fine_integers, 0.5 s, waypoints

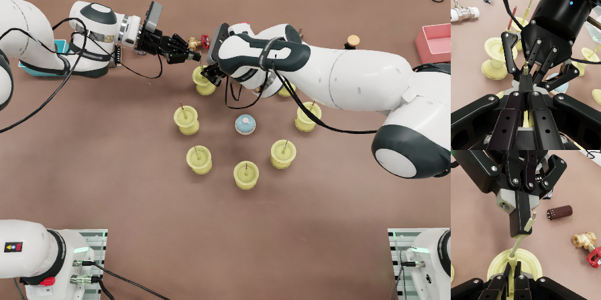R 552 122 94, 19 68 -71, 96 -26 0, 8. L 566 143 158, -16 -91 -38, -92 1 38, 3. Camera -36 21 1051, 32 4 -95, 0 -100 -4
55157,12175,9425,-20198,-15438,-8372,778,56598,14312,15804,15940,-12391,6241,270

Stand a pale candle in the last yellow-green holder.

55125,12084,9078,-20273,-15385,-8333,0,56804,14319,15250,15881,-12486,6253,0
